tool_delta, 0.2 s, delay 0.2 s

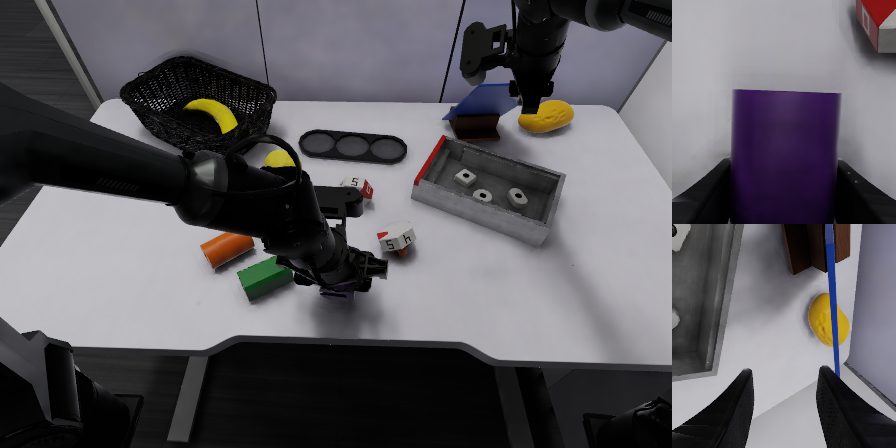R 288 339 542, 31 85 43, 17 -50 85, 35. L 2 496 302, 16 96 25, 98 -11 -19, 50. Camera 536, -1 77 63, 100 1 0

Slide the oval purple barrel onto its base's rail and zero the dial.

R523451466519522516501 L505521490479510521459
